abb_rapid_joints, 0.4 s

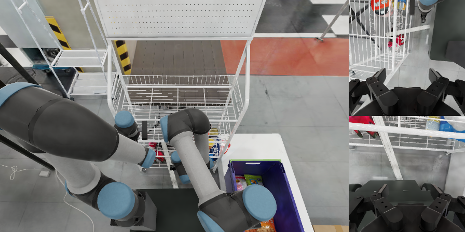R joints -156 1 108 -198 -96 21, 315 8 431, 3 -10 -99, 6 -99 10, 85. L joints -204 -82 154 -170 -86 61, 342 261 868, 13 1 -99, -99 -8 -13, 85. Camera -112 37 1817, 54 2 -84, 1 -100 -1
T_ROB_R: MoveAbsJ [-156.0,0.9,108.2,-198.0,-95.8,20.7], vmax, fine, tool0;
T_ROB_R: g_MoveTo 84.9;
T_ROB_L: MoveAbsJ [-204.1,-81.6,154.3,-169.7,-86.4,61.2], vmax, fine, tool0;
T_ROB_L: g_MoveTo 85.0;

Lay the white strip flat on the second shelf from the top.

T_ROB_R: MoveAbsJ [-154.4,5.5,103.1,-197.8,-96.2,20.3], vmax, fine, tool0;
T_ROB_L: MoveAbsJ [-204.1,-77.5,154.8,-174.0,-86.3,63.1], vmax, fine, tool0;
